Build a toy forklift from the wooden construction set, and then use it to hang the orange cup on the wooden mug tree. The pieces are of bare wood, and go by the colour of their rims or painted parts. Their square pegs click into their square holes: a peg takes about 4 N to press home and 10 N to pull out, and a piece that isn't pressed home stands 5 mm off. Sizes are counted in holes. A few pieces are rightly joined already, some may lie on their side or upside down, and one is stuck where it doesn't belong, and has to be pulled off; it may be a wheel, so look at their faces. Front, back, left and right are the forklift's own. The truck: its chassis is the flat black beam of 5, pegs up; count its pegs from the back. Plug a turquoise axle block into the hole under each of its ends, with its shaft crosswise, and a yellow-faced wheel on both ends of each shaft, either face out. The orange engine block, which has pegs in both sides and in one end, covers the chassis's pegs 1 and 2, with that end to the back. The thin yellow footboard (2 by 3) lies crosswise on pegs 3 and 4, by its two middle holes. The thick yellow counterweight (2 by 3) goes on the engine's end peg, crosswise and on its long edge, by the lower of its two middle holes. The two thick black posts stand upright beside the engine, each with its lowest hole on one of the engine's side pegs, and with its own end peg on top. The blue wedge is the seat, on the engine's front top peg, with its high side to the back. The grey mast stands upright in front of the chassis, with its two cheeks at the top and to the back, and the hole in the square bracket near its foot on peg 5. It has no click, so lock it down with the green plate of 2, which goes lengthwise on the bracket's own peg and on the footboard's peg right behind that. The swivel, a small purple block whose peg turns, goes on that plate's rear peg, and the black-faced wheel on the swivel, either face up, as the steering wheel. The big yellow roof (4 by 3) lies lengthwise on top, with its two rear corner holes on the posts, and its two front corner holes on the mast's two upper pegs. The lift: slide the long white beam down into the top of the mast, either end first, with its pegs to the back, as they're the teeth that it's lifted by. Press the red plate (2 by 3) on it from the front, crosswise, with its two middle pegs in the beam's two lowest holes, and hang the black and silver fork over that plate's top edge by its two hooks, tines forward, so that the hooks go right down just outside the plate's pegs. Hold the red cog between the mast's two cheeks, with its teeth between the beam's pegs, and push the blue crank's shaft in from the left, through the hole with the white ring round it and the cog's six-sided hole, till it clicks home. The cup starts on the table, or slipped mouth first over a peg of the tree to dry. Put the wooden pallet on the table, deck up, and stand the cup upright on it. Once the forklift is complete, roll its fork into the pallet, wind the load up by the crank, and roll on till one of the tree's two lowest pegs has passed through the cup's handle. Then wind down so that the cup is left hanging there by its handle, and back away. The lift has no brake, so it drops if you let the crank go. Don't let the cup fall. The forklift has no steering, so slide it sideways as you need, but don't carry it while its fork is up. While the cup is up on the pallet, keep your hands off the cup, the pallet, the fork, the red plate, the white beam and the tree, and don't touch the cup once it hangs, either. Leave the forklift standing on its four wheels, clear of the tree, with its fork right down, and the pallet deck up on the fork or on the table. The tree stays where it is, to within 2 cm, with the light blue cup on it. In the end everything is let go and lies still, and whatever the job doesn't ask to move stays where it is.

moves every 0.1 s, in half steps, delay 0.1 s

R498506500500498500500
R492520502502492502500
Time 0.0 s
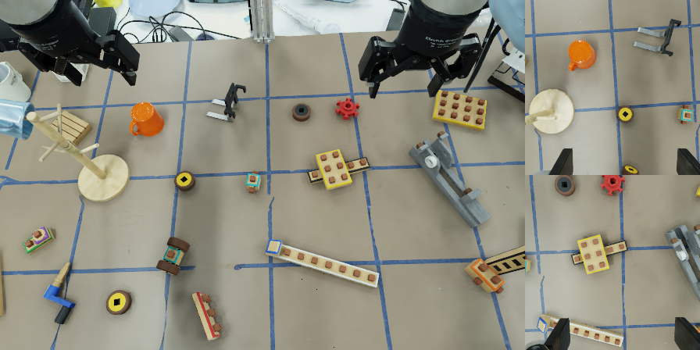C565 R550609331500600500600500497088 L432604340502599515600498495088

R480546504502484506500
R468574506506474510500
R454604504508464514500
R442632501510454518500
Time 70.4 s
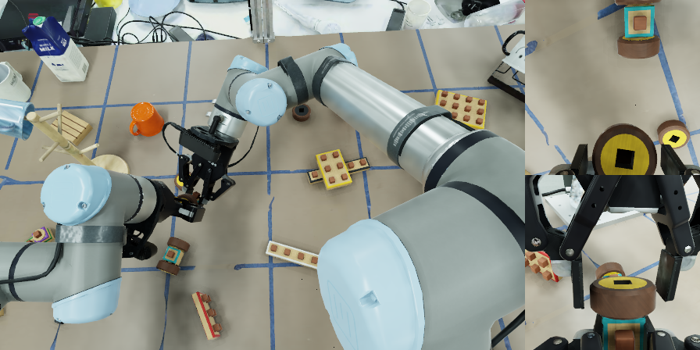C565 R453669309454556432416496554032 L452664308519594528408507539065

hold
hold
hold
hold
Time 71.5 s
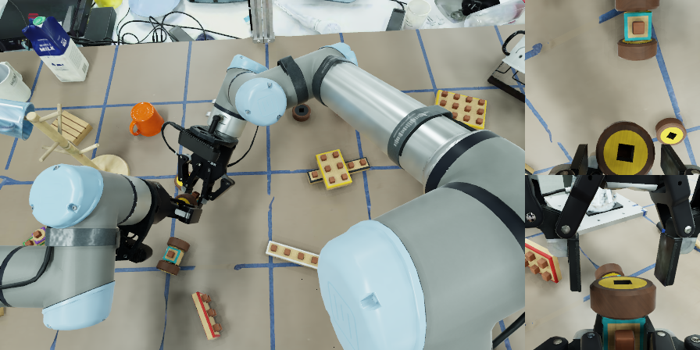C565 R452668309454556432416496554032 L451659306519594528408506539065

L496484498
L498490500
L498494502
L500496502
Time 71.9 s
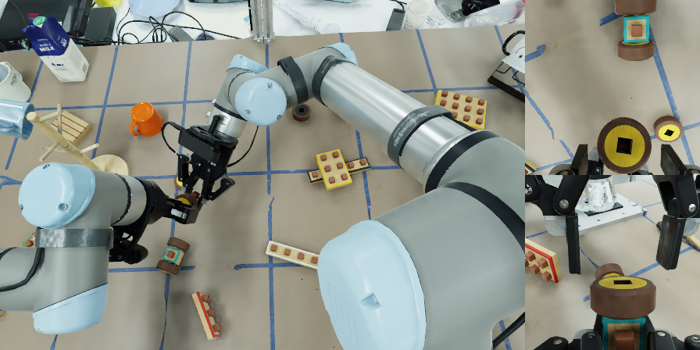C565 R452668309454556432416496554032 L450657306519594528408506539065

hold
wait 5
R524496512506500496490
R590484545520500490490
R679466584538500480490
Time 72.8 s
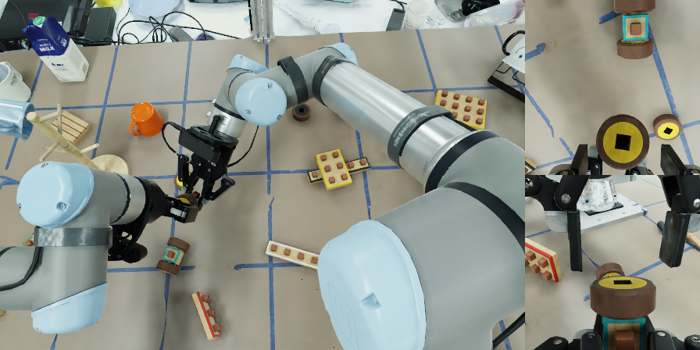C565 R453668309454557432416496554032 L450656306519594529408506539065

R771446619556500469490
R737452602548500472490
R777444605554500465490
R705458574538502474490
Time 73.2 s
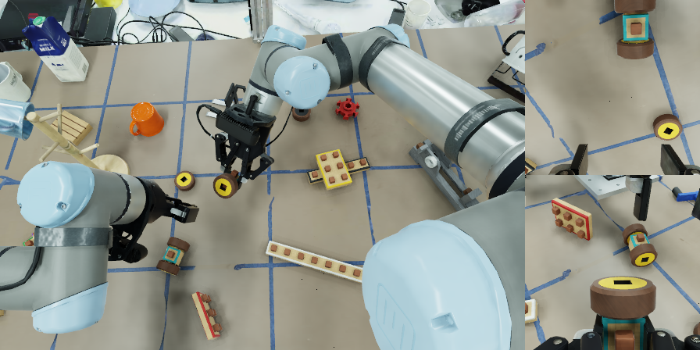C565 R478664321460573444415495552032 L450657306519594528408506539065

R719452570540502470490
R687458554532502472490
R640468539524502480490
R592478523516502486490
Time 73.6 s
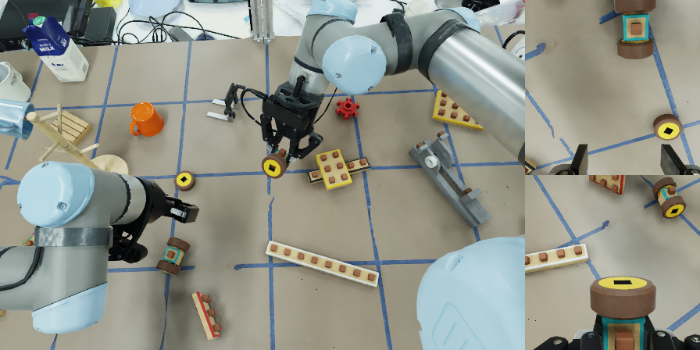C565 R504659329470585457415496552032 L451657306519594528408506539065

R550486513508502492490
R524492506504500496490
R512494504
R506496502
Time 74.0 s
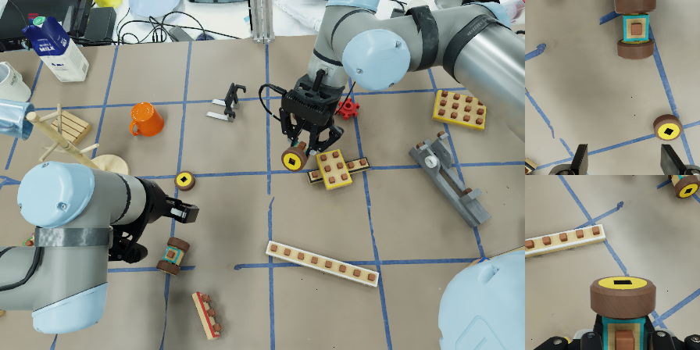C565 R512657332474588461415498553032 L451657306519594528408506539065

R502496500
hold
hold
hold
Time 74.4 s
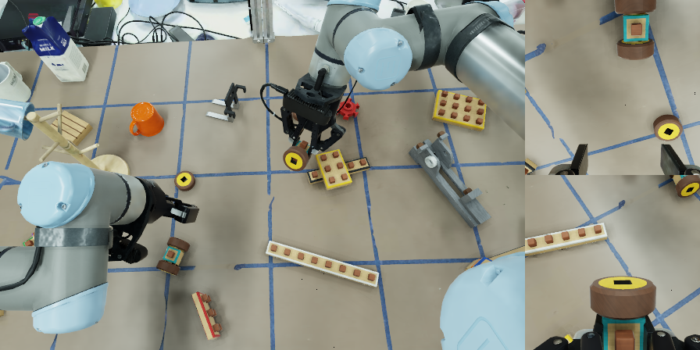C565 R513656332474588461415498552032 L450657306519594528408506539065

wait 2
L496504508500502500500
L492516526498512504500
L483536554498524506500
L473558586498536510500
L461584612498548512500
L451606629496556512500
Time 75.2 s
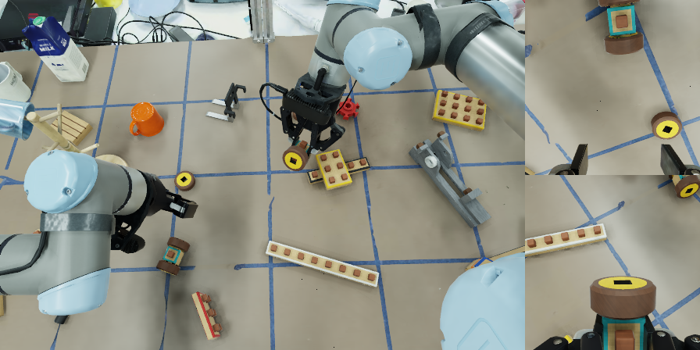C565 R513656332474588461415498552032 L449660311519595526412505547065

L445624633496560512500
L443630625496560510500
L449624607498552508500
L459600580498540506500
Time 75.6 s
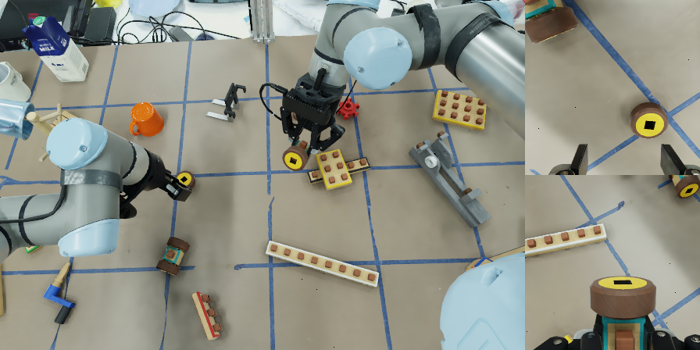C565 R513656332474588461415498552032 L443674326519596520425501567065

L473570552500526504500
L482542532500516502500
L490522518500508500500
L494510510
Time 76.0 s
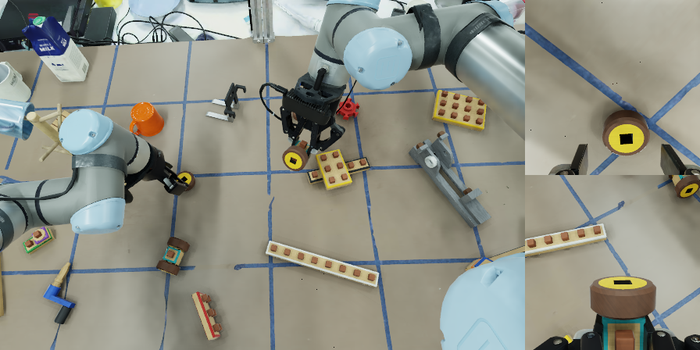C565 R513656332474588461415498552032 L439684333520597517435500576065

L498504506
L498502504
hold
hold
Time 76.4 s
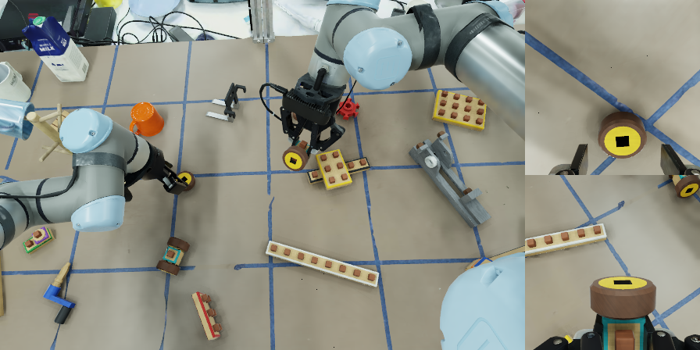C565 R513656332474588461415498552032 L438685334520597516436500577065

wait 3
L502508500
L504514502
L506522502
L506526502
L508528502
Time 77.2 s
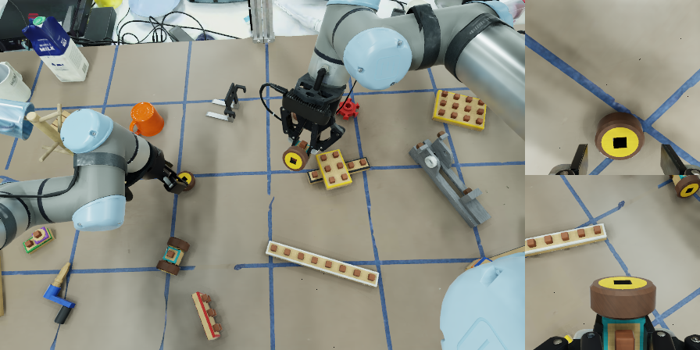C565 R513656332474588461415498552032 L438686335520596517436500577065

L506524500
L506524500
L506522498
L506520498
